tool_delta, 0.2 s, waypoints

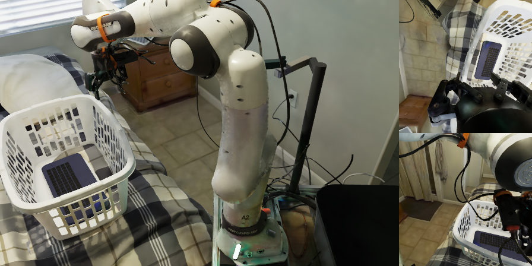R -322 634 1064, -2 100 -3, -73 -3 -68, 84. Camera 980, 0 60 80, 100 0 0

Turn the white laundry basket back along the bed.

R489490508503500503501
